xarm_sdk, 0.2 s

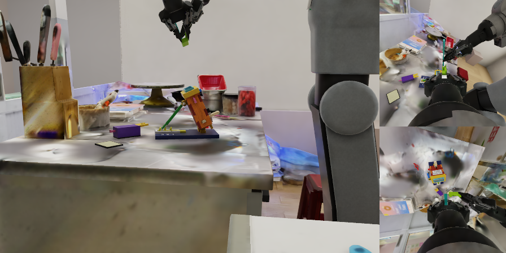R 474 -6 319, 44 25 -86, -16 97 20, 13. L 454 59 306, -7 -78 -62, -90 -22 38, 19. Camera 256 1110 236, 17 -97 -18, -99 -17 0
right.set_servo_cartesian([474.0, -6.4, 319.4, 167.0, 27.4, -176.9])
right.set_gripper_position(113)
left.set_servo_cartesian([454.5, 59.0, 305.7, 148.9, -43.3, -53.9])
left.set_gripper_position(159)

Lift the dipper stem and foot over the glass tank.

right.set_servo_cartesian([474.1, -6.5, 319.3, 167.0, 27.4, -177.0])
right.set_gripper_position(0)
left.set_servo_cartesian([455.4, 57.1, 305.0, 149.5, -43.5, -53.8])
left.set_gripper_position(0)
